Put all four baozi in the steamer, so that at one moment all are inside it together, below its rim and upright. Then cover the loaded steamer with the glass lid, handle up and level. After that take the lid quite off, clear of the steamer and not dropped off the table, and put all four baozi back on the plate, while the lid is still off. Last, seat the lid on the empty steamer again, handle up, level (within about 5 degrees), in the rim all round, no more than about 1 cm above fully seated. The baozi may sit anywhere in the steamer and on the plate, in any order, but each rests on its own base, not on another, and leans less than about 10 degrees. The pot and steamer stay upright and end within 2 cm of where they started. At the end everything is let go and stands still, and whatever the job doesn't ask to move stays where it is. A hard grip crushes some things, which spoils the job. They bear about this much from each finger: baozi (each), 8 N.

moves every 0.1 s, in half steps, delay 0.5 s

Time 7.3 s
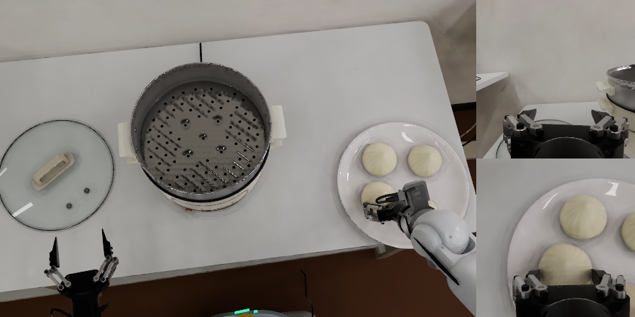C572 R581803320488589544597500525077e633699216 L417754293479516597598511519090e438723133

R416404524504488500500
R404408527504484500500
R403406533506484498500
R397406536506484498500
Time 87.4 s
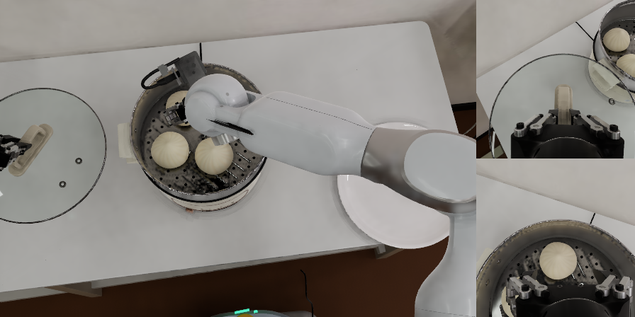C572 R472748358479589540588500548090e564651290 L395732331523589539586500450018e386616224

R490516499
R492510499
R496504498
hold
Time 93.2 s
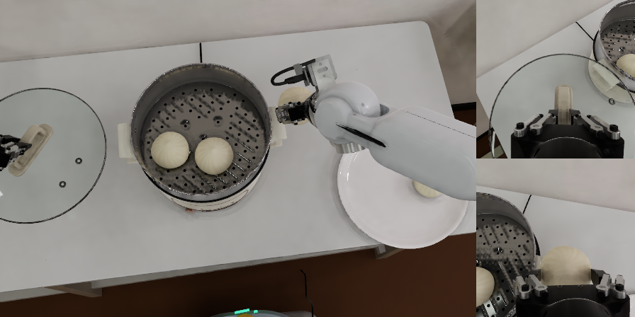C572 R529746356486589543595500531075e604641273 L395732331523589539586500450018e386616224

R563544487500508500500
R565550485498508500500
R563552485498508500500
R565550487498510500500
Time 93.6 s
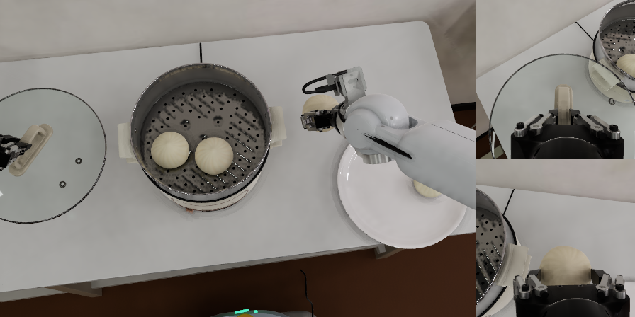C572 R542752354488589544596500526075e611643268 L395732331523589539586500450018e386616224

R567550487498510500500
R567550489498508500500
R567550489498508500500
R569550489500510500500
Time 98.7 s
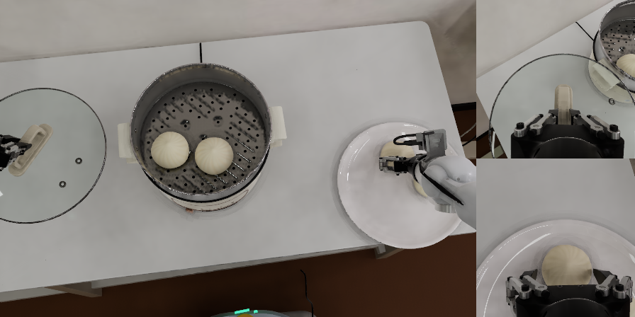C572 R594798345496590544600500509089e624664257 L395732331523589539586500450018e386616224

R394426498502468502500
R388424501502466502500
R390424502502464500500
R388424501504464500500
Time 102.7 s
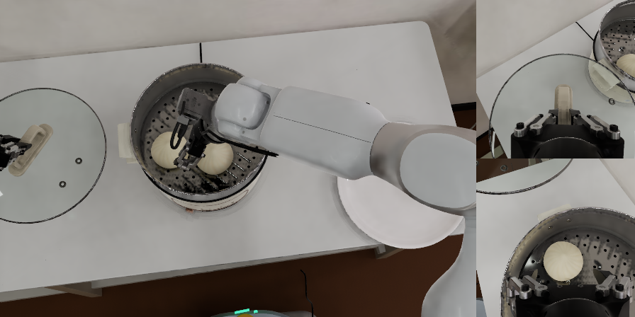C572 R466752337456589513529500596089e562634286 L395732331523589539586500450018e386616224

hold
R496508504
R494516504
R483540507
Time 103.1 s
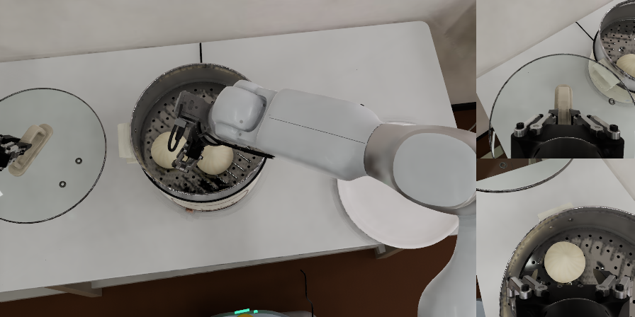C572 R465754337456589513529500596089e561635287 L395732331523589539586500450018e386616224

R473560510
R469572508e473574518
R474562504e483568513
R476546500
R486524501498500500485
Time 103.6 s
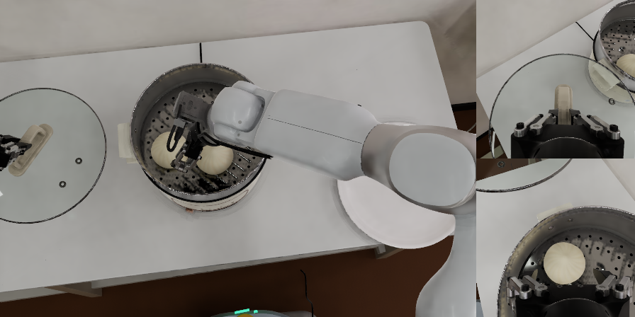C572 R464756338456589513529500596089e559638287 L395732331523589539586500450018e386616224

R494508502500498500485
R498500502500500500489
hold
hold
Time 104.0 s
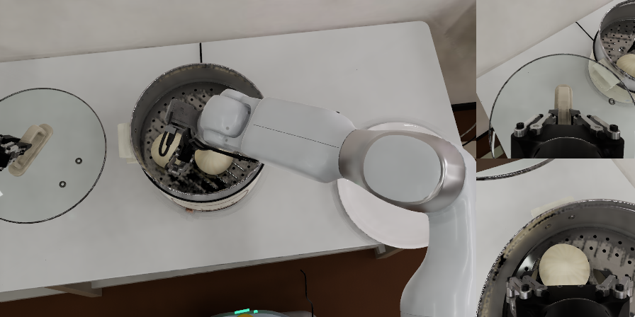C572 R459767339456589513529500596089e555648290 L395732331523589539586500450018e386616224

hold
hold
R500480502
R500460502
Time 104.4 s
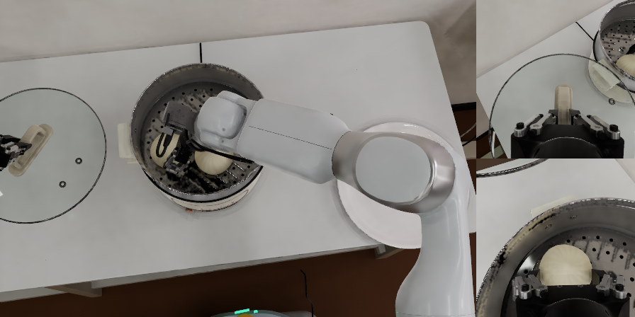C572 R458769340456589513528500596077e554650290 L395732331523589539586500450018e386616224

R500414502e531458492
R504382500e541440487
R522374502
R542386499
R534432501
R512468505
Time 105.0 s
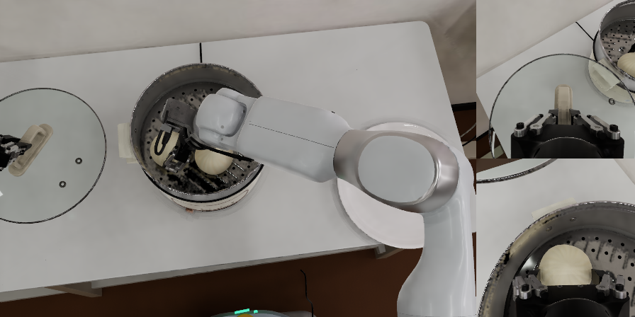C572 R459765339457590512529501596076e555647290 L395732331523589539586500450018e386616224

R500494498
R498496498
R498496498
R498496498
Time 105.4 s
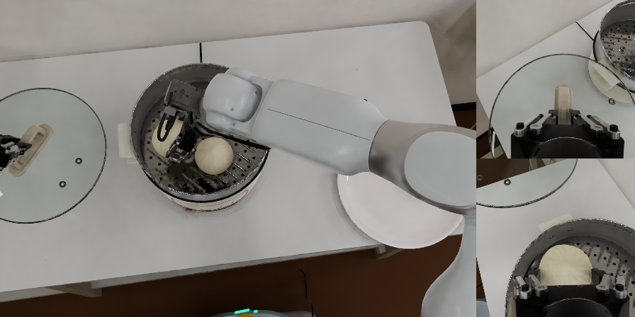C572 R463745338457589512529501596076e563636287 L395732331523589539586500450018e386616224

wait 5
R510500497
R520500496
R547500494502504500500
R569502491502508500500e542466481
R579502488500510500500e546460475
R583500492500514496500
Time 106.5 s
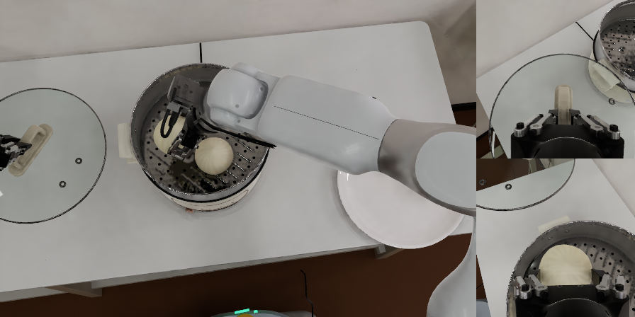C572 R464743338456589513529501596076e566634286 L395732331523589539586500450018e386616224

R579498490500518498500
R579498488500520500500
R579500486500520500500e549470468
R579500488500520500500e541466467
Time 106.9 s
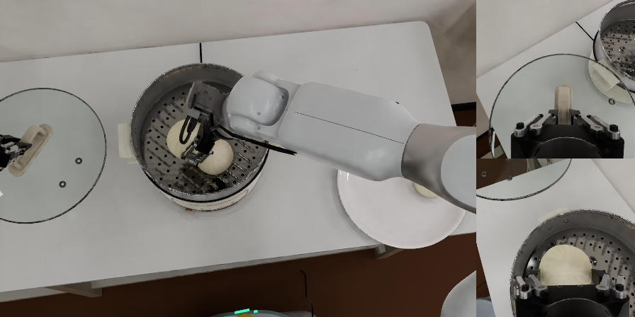C572 R473743336456589514532501595076e572631283 L395732331523589539586500450018e386616224

R579500488500520498500
R579500488500520500500
R577500486500520500500
R579500488500522500500e545482463
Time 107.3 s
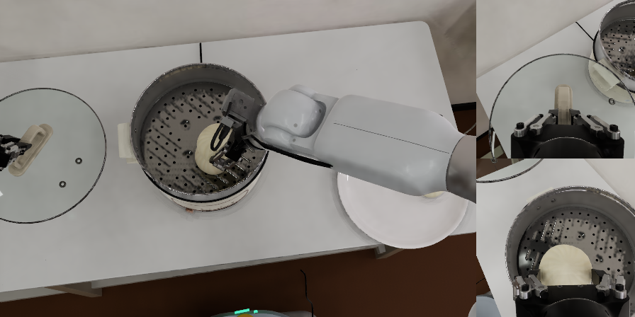C572 R488743333459589519543500590076e583626278 L395732331523589539586500450018e386616224

R577504488500522500500e541484463
R579508488502520498500
R575510486500520500500
R575516484500520500500
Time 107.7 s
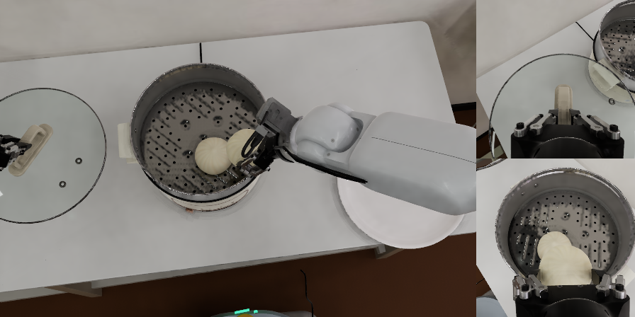C572 R503743331462589525555500584076e592622272 L395732331523589539586500450018e386616224

R575520488500522500500
R573524486498522500500
R571526485500520500500
R571530485500520500500
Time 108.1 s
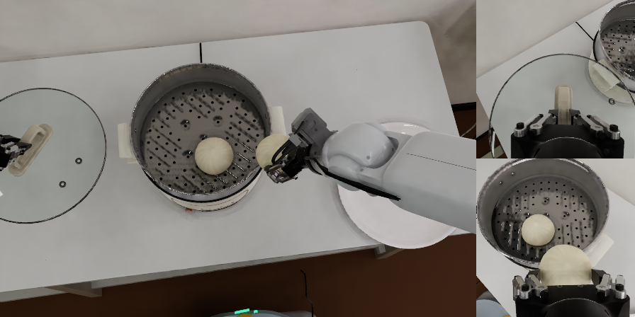C572 R517744328466589530566500575076e601620265 L395732331523589539586500450018e386616224

R569534485500520500500
R567538487500522500500
R567542485498520500500
R566546481498520500500
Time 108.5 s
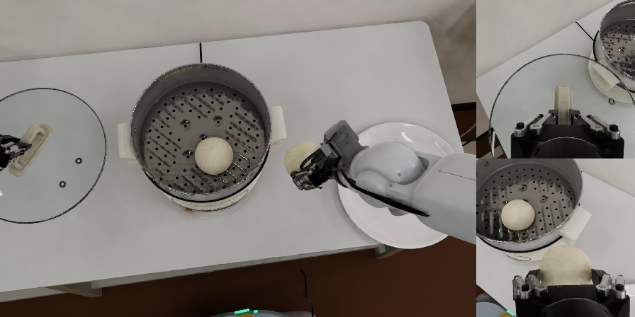C572 R531748326471589535576500565076e610622259 L395732331523589539586500450018e386616224

R567546483498522500500e540542475
R566548481498520500500e540544473
R565548483498520502500
R566548481498522500500
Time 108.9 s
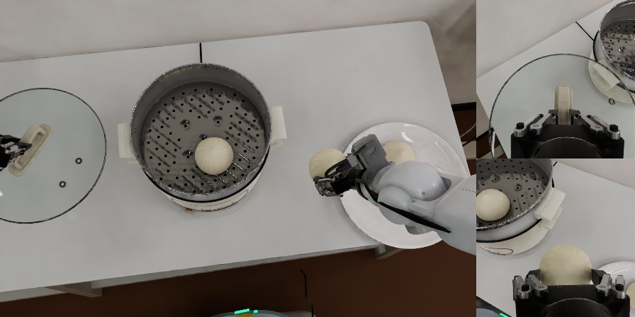C572 R544754324476589539585500553076e617627254 L395732331523589539586500450018e386616224

R569548483498522498500
R567548483498520500500
R569548485500522500500e528538474
R571548485500522498500e526540474
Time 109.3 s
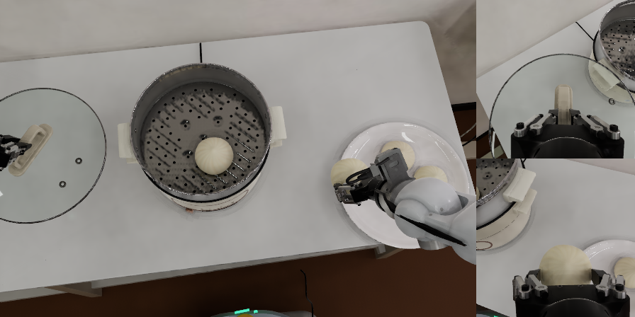C572 R556762321481589542591500541076e623633250 L395732331523589539586500450018e386616224

R568548481498522500500
R567546485498518500500
R569548483498516498500
R565546485498514498500
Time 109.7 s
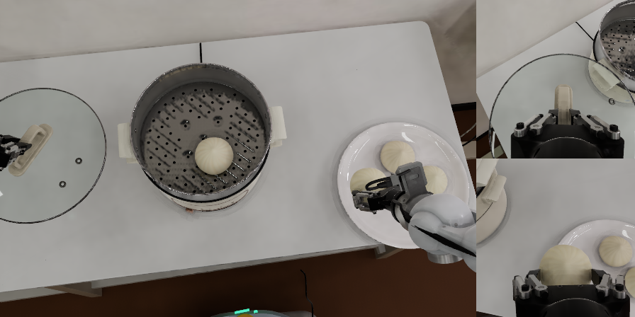C572 R569770318487589544596500528076e628639246 L395732331523589539586500450018e386616224

R545532485498508498500e513522483
R537526489e513520481
R535524493500504500500
R537524493
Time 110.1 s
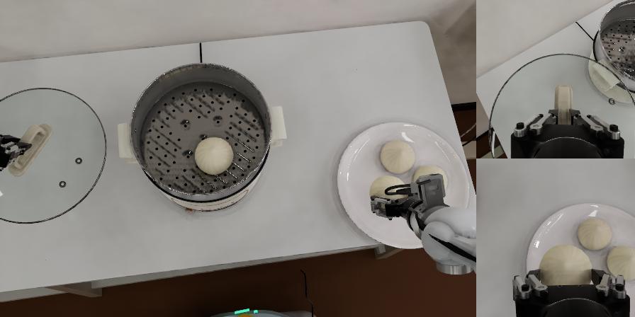C572 R581778316493589546599501515076e632645241 L395732331523589539586500450018e386616224

R531520492
R527516492
R523514494
R521514494
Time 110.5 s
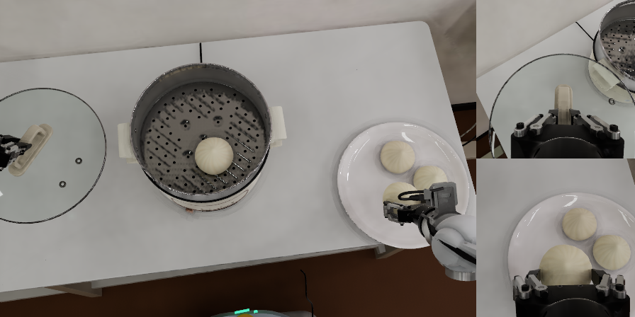C572 R589784314495589546599500510076e634648238 L395732331523589539586500450018e386616224

R519514493
R519514493
R518512495
R514508497
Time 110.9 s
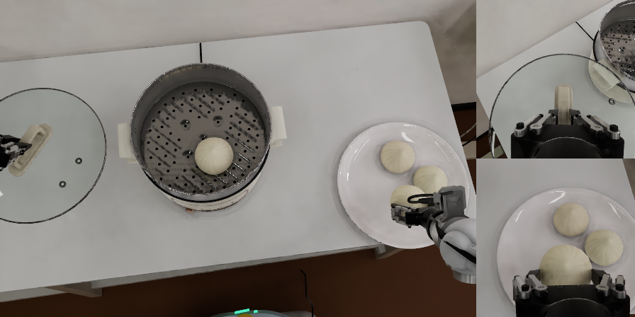C572 R593786313495589546600501509076e635650237 L395732331523589539586500450018e386616224

R508506497
R506504496
R506504496
R504504498
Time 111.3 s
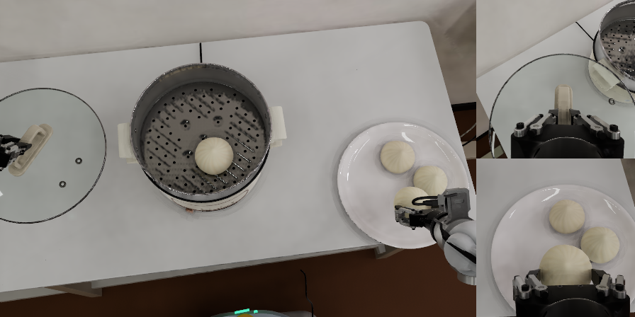C572 R596788313495589546600501509076e635650236 L395732331523589539586500450018e386616224

R504502498
R504502498
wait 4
R500508500
R500516498
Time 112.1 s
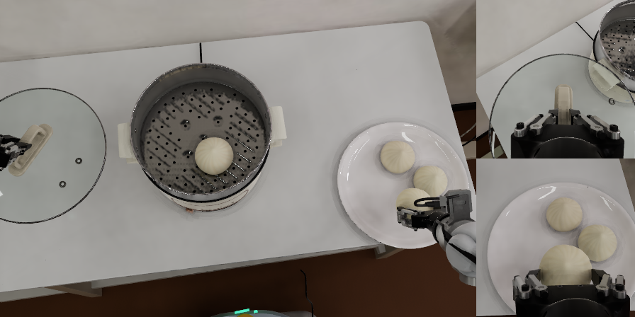C572 R597789312496589546600500509076e635650236 L395732331523589539586500450018e386616224

R498542496
R498566496
R499568490
R497560488
R496534494498500500514e493522515
R496514496498500500514e500512502
R498502498500500500511
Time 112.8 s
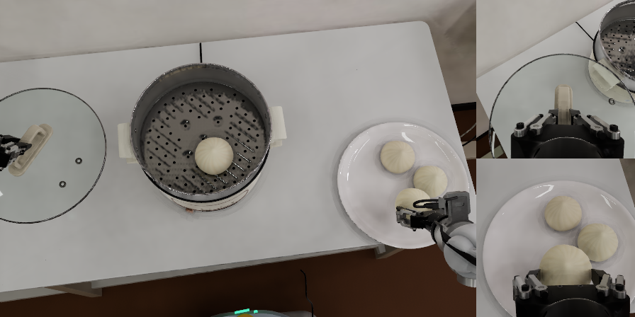C572 R597794313496588547600500508076e634652240 L395732331523589539586500450018e386616224

hold
hold
hold
hold
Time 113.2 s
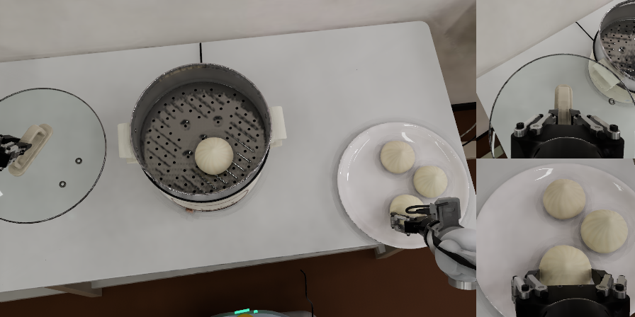C572 R597803312496589546600500509083e630656247 L395732331523589539586500450018e386616224

R500498500
hold
R498462500
R498426502
R481392513
R464378519504500502500e540492397
R426390526506494504500e523500436
R405406531506492504500
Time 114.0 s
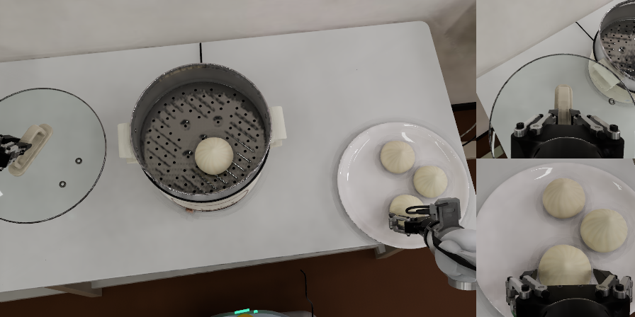C572 R598802311496589545600499509090e631656245 L395732331523589539586500450018e386616224

R408434519502490502500
R420448520502488502500
R429458515502490500500
R431460515502490500500
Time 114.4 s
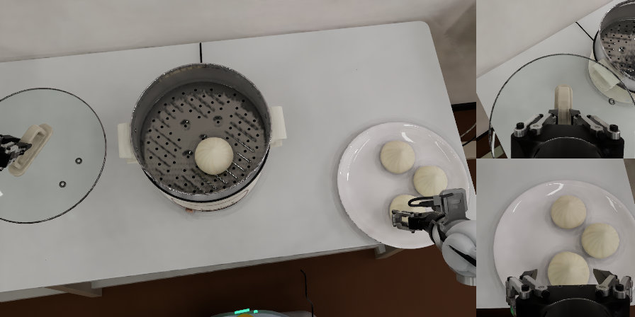C572 R593784311497590544599498511090e637652232 L395732331523589539586500450018e386616224

R427460512500488500500e485492533
R431460513500490500500e484494531
R429464511500492502500
R429464509500490500500
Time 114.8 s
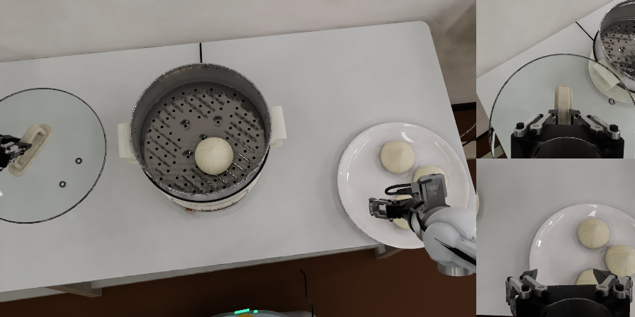C572 R577772315493589545599500516090e636649234 L395732331523589539586500450018e386616224

R431462511502490500500
R429462513502490500500
R429460513500490500500
R429460513500488500500e473488538
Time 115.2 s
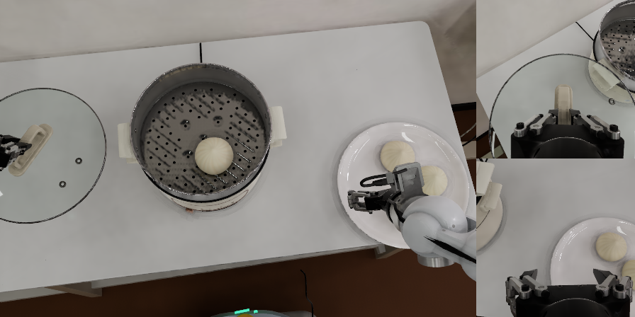C572 R564764317490589544598500521090e633647241 L395732331523589539586500450018e386616224

R429460515502488498500e471492538
R429466513502490500500
R429470511500490500500
R431474513500492500500
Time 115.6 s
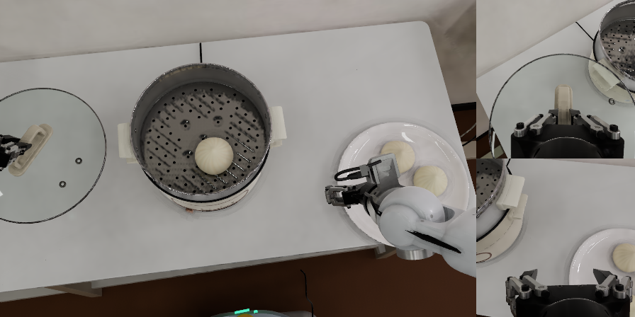C572 R551758319488589543597501526090e627643248 L395732331523589539586500450018e386616224

R427474514500492500500
R427476514500490500500
R425480514502490498500e454502545
R423486512502490498500e452508545
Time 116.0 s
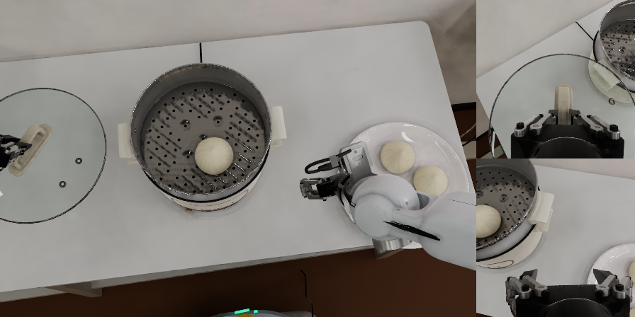C572 R538750321485589543594500533090e621640256 L395732331523589539586500450018e386616224

R421490508500490500500
R423494510498490500500
R421496512500490500500
R421496512500492500500
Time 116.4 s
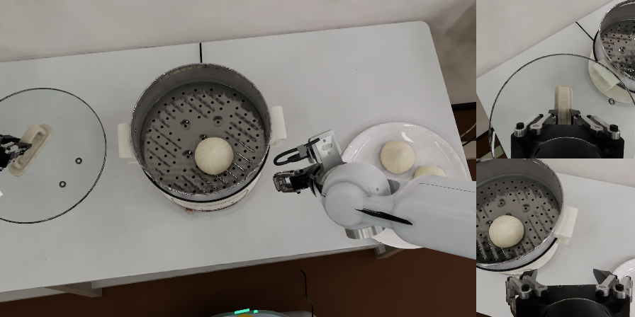C572 R524745324483589542593500538090e613637264 L395732331523589539586500450018e386616224

R421502510500494500500
R421506512500494500500e443526540
R427512508500494500500e447532534
R450510504
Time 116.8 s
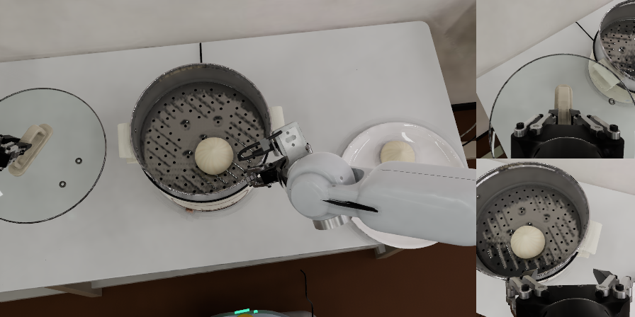C572 R510743326480589541590500543090e603637272 L395732331523589539586500450018e386616224

R470520502
R480528504
R482534501
R486530501
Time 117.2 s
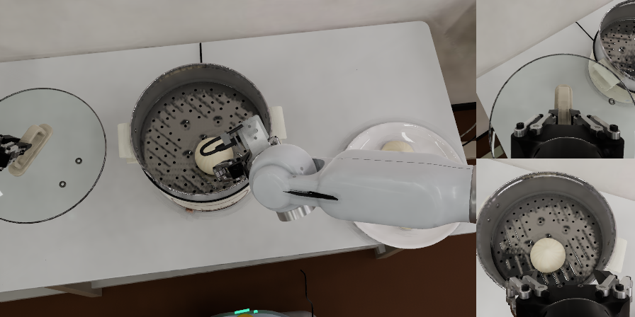C572 R495743329479589541588500547090e592639279 L395732331523589539586500450018e386616224

R488524499
R490518501e493522508
R490516501e494522506
R492516501
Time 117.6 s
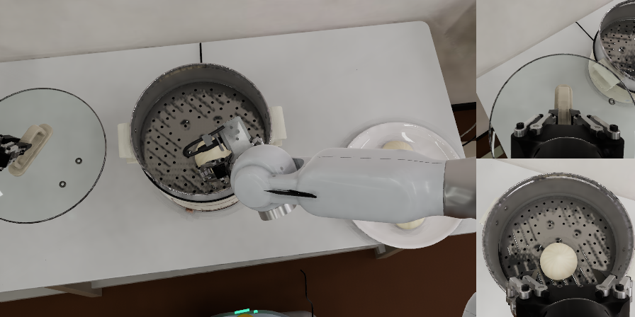C572 R489747329478589541588500547090e586643283 L395732331523589539586500450018e386616224

R492514501
R492514501
R494510500
R498506500
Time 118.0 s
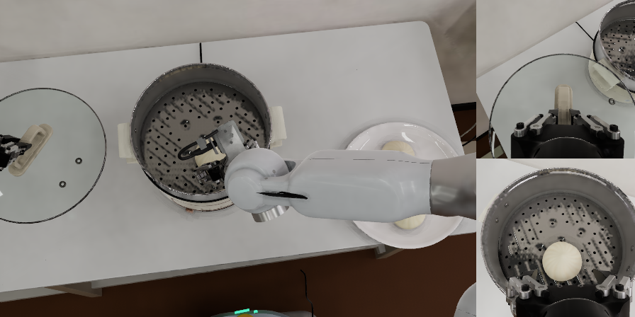C572 R487751330478589541588500548090e584646284 L395732331523589539586500450018e386616224

hold
hold
R498510504
R497516508
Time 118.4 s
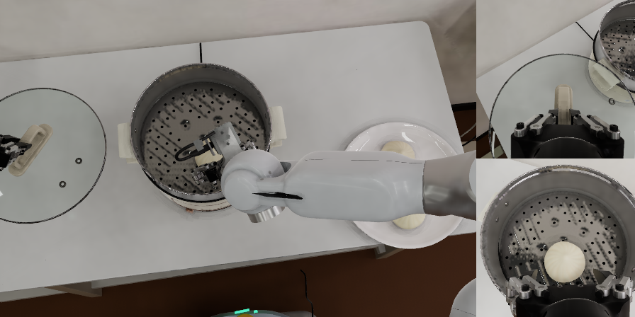C572 R486753330478589540588500548090e583648285 L395732331523589539586500450018e386616224

R495540518
R490560527
R490572527
R489560519
R491546515e485546507
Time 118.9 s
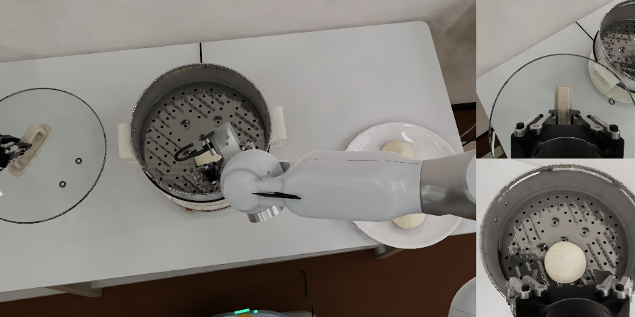C572 R485755330478589540588500548090e582649286 L395732331523589539586500450018e386616224

R493524508498500500485e496532502
R498510500498500500485
R498500502500500500489
hold
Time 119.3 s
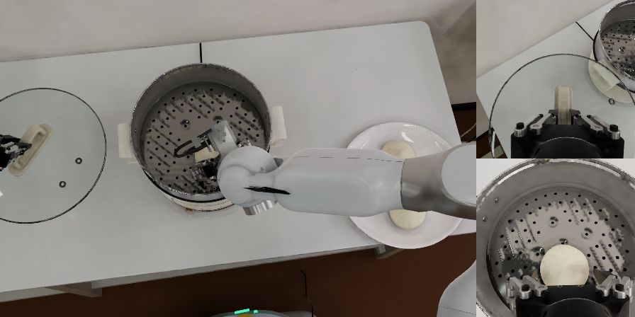C572 R484765335478589541588500548090e578655287 L395732331523589539586500450018e386616224

hold
hold
hold
R500480500
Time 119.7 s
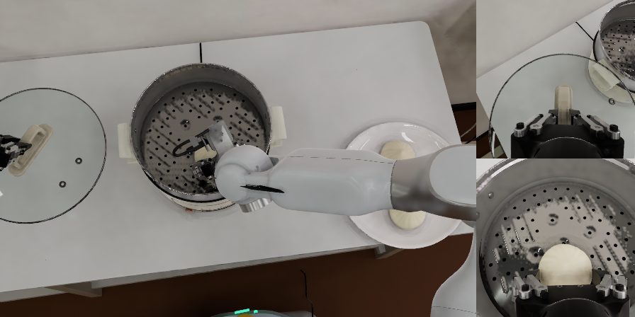C572 R483769337478589540588500548078e577660288 L395732331523589539586500450018e386616224

R500460500
R502414502
R506382504
R524374506e554448478
R542386503e566454471
R534434503
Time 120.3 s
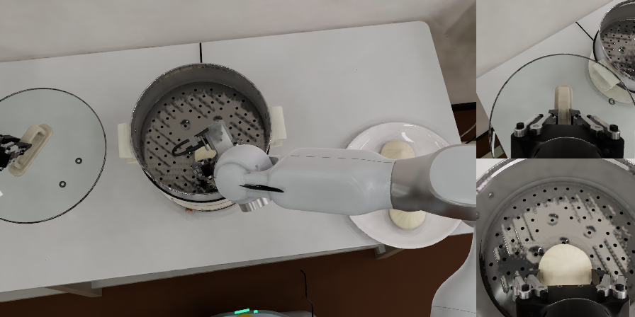C572 R483768336479589540588500548077e577659288 L395732331523589539586500450018e386616224

R514470507
R502494500
hold
hold
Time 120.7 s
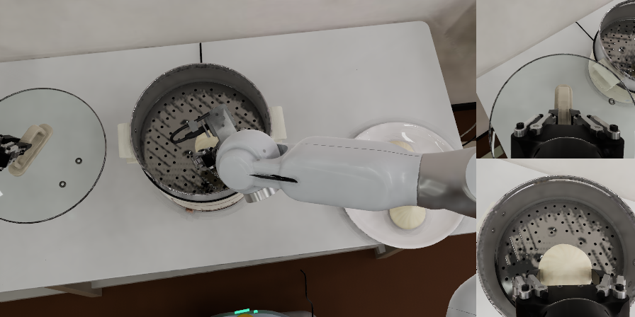C572 R486749336479590539587500548077e583650286 L395732331523589539586500450018e386616224

hold
hold
R522500498
R544500495
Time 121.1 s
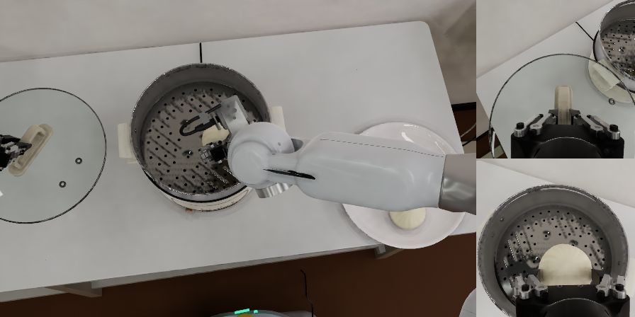C572 R489743336478589540588500548077e588647283 L395732331523589539586500450018e386616224

R566500497500506500500
R574500498500510500500
R579500496500510500500
R579502496500510500500
R579504496500510500500
R579504496500510500500
R579510494500510500500
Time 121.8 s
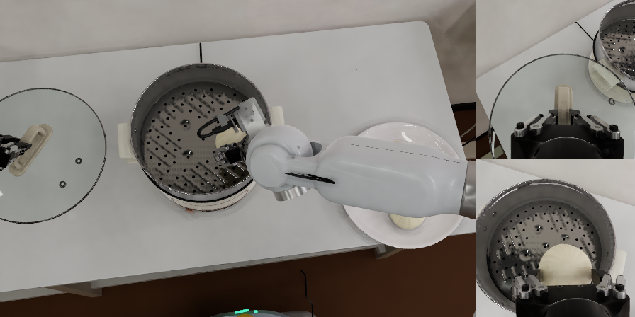C572 R497743335479589540589500546077e595647280 L395732331523589539586500450018e386616224

R577518494502512502500
R575522494500512502500
R573530492498510500500
R571536493500510500500
